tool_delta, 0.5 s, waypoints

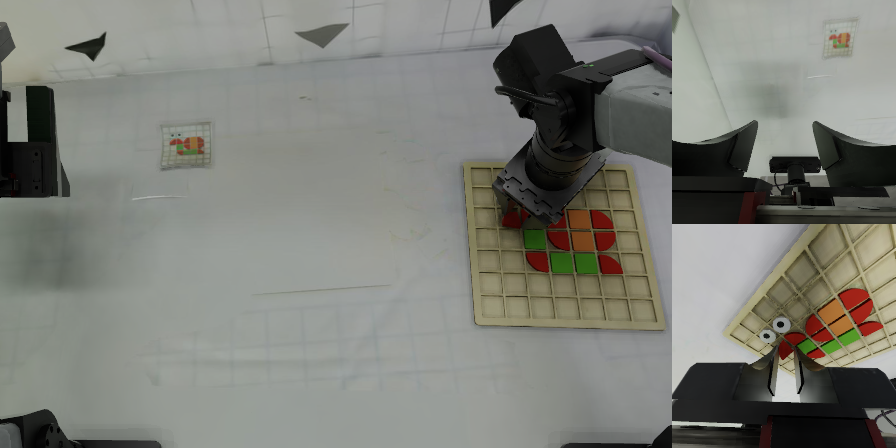R 210 657 290, 17 98 14, 70 -1 -71, 23. L -337 534 272, 1 91 42, 100 0 -2, 87. Camera 682, -2 92 39, 100 2 0

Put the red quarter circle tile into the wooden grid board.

R507492501503504500494 L500500500500500500500
